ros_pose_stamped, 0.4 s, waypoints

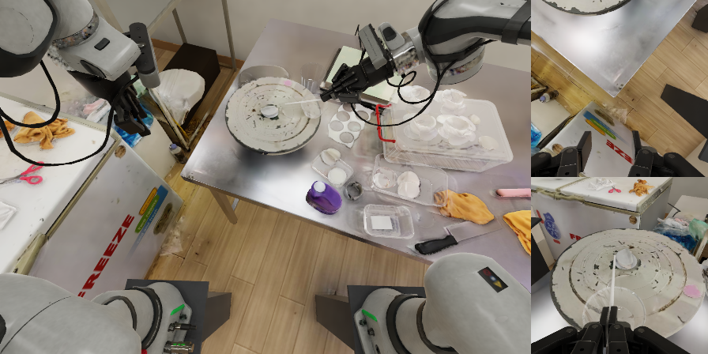R 570 -145 184, -14 81 -57, 99 17 0, 5. L 388 294 290, 2 1 -100, -93 -36 -2, 47. Camera 74 9 701, 42 2 -91, 3 -100 -1
right_pose: {position: {x: 0.5704, y: -0.1448, z: 0.1844}, orientation: {x: -0.573, y: -0.676, z: -0.299, w: 0.356}}
right_gripper: {position: 0.0050}
left_pose: {position: {x: 0.3882, y: 0.2941, z: 0.2901}, orientation: {x: -0.824, y: 0.567, z: -0.004, w: 0.008}}
left_gripper: {position: 0.0467}

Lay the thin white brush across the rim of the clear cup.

right_pose: {position: {x: 0.5717, y: -0.1449, z: 0.1749}, orientation: {x: -0.574, y: -0.676, z: -0.300, w: 0.351}}
right_gripper: {position: 0.0028}
left_pose: {position: {x: 0.3881, y: 0.2943, z: 0.2901}, orientation: {x: -0.823, y: 0.567, z: -0.005, w: 0.008}}
left_gripper: {position: 0.0462}
